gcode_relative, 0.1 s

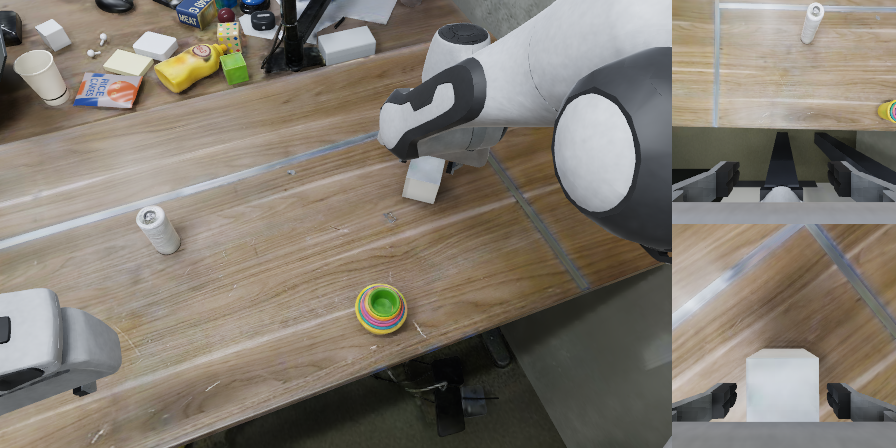R 606 -353 79, 0 0 -100, -61 -79 0, 78. L 324 251 299, -3 -1 -100, 1 -100 1, 78. Camera 152 7 752, 49 -18 -85, -35 -94 0

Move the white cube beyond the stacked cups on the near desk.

T1 G91 G1 X-0.2 Y-0.1 Z-3.0
